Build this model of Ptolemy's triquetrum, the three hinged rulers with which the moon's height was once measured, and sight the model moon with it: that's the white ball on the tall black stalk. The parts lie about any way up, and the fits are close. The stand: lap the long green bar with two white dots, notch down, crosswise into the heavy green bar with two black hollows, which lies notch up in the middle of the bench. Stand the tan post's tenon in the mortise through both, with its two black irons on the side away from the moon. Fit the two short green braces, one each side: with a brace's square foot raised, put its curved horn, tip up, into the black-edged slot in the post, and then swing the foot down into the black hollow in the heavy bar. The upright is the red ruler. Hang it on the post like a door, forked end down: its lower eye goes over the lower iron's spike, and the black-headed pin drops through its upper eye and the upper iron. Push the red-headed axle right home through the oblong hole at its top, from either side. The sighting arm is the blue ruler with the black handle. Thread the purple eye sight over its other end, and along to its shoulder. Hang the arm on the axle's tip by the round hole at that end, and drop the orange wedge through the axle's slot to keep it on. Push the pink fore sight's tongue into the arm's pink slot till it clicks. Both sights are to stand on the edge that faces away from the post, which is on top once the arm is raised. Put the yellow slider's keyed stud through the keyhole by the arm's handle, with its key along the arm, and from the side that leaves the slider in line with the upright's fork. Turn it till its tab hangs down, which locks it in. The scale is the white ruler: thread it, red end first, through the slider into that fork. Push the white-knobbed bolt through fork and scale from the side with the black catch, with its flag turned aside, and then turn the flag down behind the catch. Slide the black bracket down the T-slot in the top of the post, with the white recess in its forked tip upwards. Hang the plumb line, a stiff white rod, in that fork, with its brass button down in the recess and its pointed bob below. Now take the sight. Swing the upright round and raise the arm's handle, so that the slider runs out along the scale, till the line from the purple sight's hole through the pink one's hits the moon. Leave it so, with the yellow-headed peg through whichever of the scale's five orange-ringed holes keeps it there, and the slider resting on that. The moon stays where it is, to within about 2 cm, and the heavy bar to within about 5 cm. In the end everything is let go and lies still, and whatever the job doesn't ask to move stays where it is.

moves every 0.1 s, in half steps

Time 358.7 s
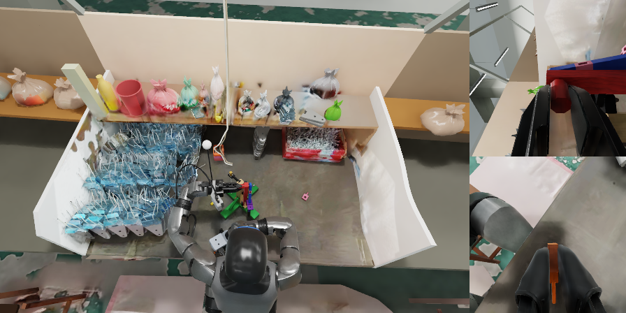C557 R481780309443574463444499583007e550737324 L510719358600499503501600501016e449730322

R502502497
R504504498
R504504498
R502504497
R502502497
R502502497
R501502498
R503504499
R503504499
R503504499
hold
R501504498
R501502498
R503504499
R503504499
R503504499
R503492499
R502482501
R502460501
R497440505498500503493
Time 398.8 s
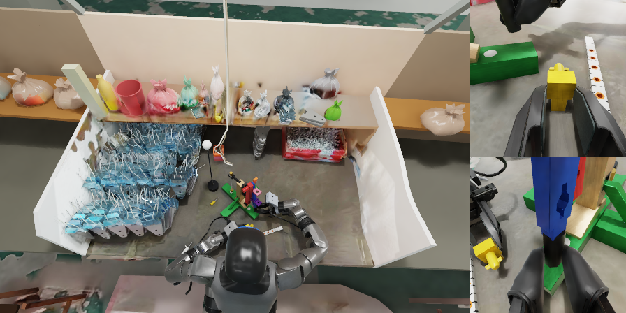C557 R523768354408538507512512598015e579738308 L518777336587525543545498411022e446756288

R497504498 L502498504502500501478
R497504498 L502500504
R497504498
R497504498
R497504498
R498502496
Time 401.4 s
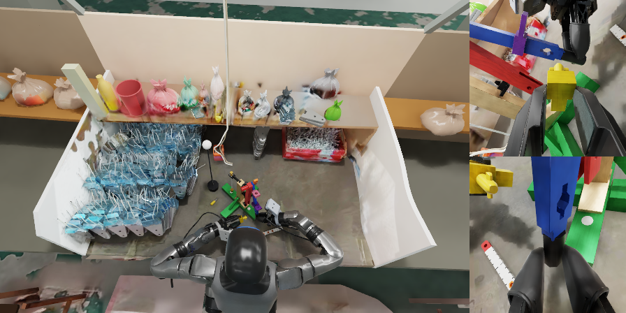C557 R525766344416549522538525589015e588730298 L509756340587515547519578440022e435742291

R488484453479524496490 L503478495529506510490
R490486465482520498490 L502482497522504507490
R490488472487514498490 L501486498516502505490
R495492482490510501490 L500490500509502501490
R496494488494506501490 L499492502
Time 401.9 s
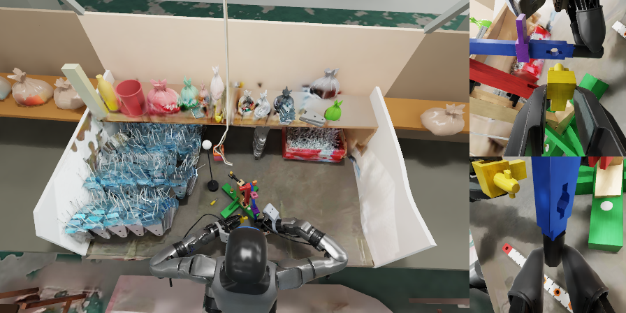C557 R523763337421555527551534579015e590726295 L510754339588513546513586451022e435741291

R499496494 L499494502
L498496503
L498496503
L498496503
L499496502
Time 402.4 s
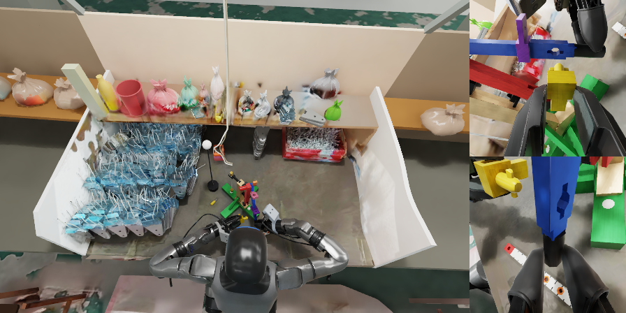C557 R523763336421555527552534579015e590726295 L510754339588513546513586451022e435741291

L499496502
L499496502
L499496502
L499496502
L499496502
L499496502
L499496502
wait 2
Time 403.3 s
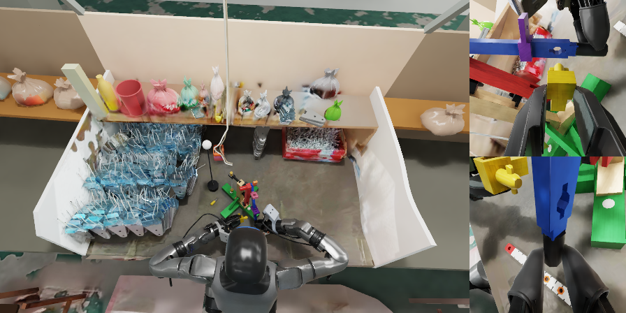C557 R523763336421555527551535578015e590726294 L510753339588513546513587452022e435740291

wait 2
L497500498
L494500498
L491500496499498502490
L488500497
L506500502
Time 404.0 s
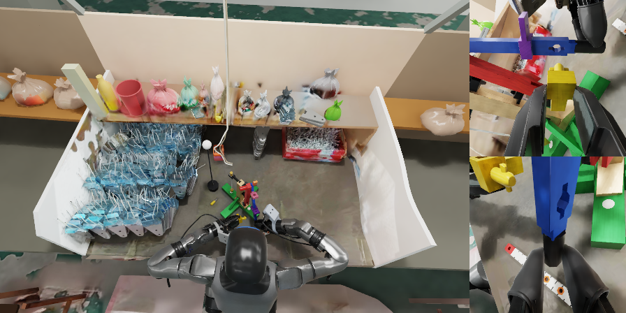C557 R523763336421555527551535578015e590726294 L508753339588513546512587453022e434739291

L524498507497498501490
L531502508
L526510505
L518510502
L512508501
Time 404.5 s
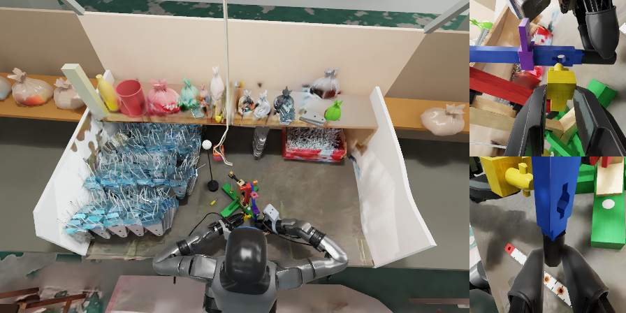C557 R523763336421555527551535578015e590726294 L514752341587514547512587452022e437744294

L506506499
L504504498
L501504498
hold
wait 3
L507502500500502500490
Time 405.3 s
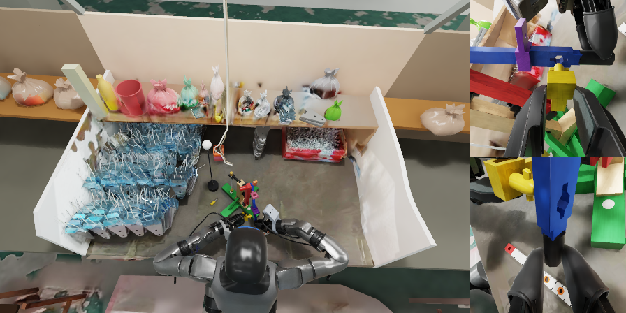C557 R523763336421555527551535578015e590726294 L514753340587514547512587452022e437744294

L512502501500504500490
L512502503
L508504503
L506504502
L505502503
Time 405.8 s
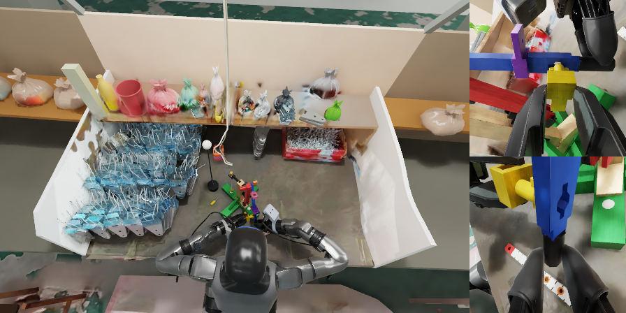C557 R523763336421555527551535578015e590726294 L516753341588514545511587451022e439746296

L507500504
L508500503
L508502503
L508502503
L507502500
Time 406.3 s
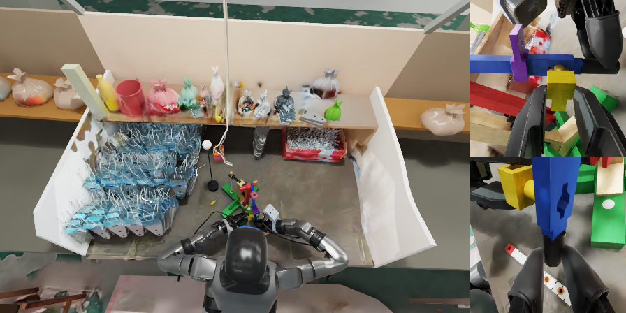C557 R523763336421555527551535578015e590726294 L518753341588514546512587452022e440747297

L507500500
L507500500
L509500501
L513500502
L515502503
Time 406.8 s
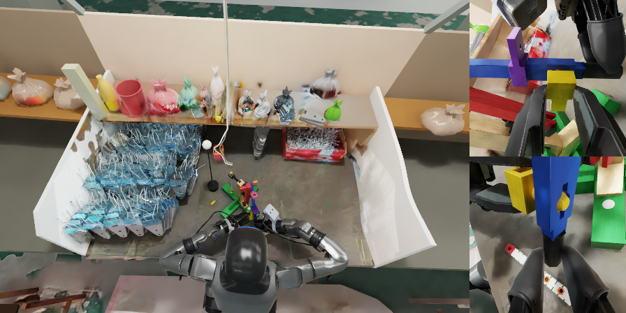C557 R523763336421555527551535578015e590726294 L520753342588514546512587451022e441748298

L513502502
L513502502
L515500503
L513500502
L510500499
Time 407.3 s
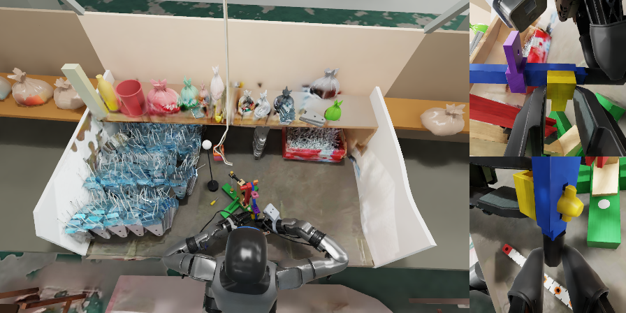C557 R523763337422556529553534578015e590725294 L522753343587514547512587452022e444750300

R496500495 L507500497
R494500494 L505500496
R494500494 L500500500500500500490
R494500494
R494500494
R494500494
R494500494 L500500500497502498490
R494500494 L500500500491502496490
R496500495 L501500498478504490490
